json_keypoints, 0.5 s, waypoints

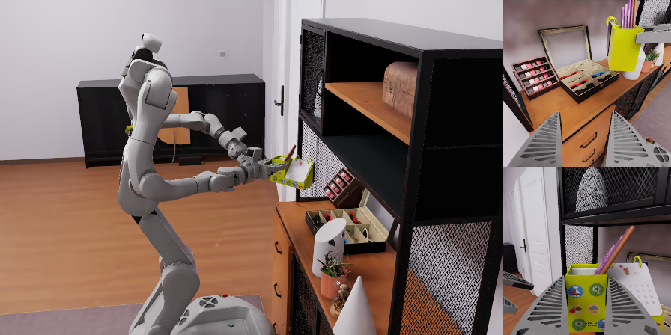R 360 53 330, 79 61 -9, 61 -79 0, 71. L 328 267 232, 60 -60 -54, -71 -71 0, 87. Base. Camera -207 -1864 1039, 21 91 -34, 97 -23 0
{"right": {"points": [266.0, -20.2, 341.0, 332.4, 89.1, 329.9, 388.4, 17.0, 329.8]}, "left": {"points": [256.3, 338.6, 296.3, 290.2, 229.3, 231.9, 365.6, 305.0, 231.8]}, "base": [0.0, 0.0, 0.000]}

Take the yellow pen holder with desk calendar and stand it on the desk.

{"right": {"points": [288.7, 56.3, 268.3, 359.4, 155.8, 257.0, 393.7, 118.7, 256.9]}, "left": {"points": [256.0, 338.7, 296.2, 289.4, 228.6, 231.9, 366.2, 306.0, 231.7]}, "base": [-0.2, 0.0, 0.000]}
